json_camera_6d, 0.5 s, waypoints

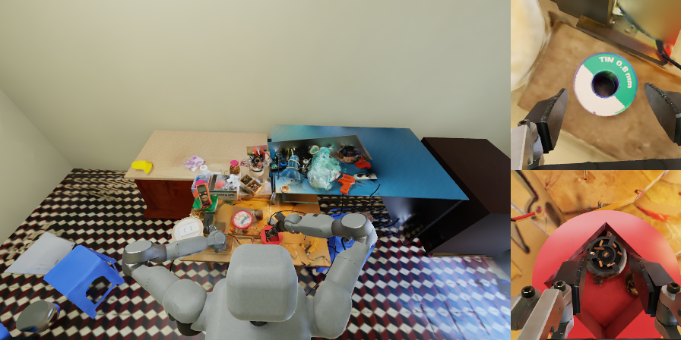R 95 407 1337, -33 43 84, 64 -55 54, 39. L -259 458 1306, -20 36 91, 88 -34 33, 64. Camera 1317, 1 -69 -72
{"right": {"position": [0.095, 0.407, 1.337], "rotation": [-0.692, -0.716, 0.092, 0.639, -0.549, 0.538], "gripper": 0.039}, "left": {"position": [-0.259, 0.458, 1.306], "rotation": [-0.425, -0.870, 0.250, 0.883, -0.338, 0.327], "gripper": 0.064}}

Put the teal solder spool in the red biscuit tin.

{"right": {"position": [0.132, 0.412, 1.315], "rotation": [-0.736, -0.673, 0.074, 0.588, -0.580, 0.564], "gripper": 0.056}, "left": {"position": [-0.244, 0.433, 1.288], "rotation": [-0.320, -0.906, 0.278, 0.934, -0.254, 0.250], "gripper": 0.011}}
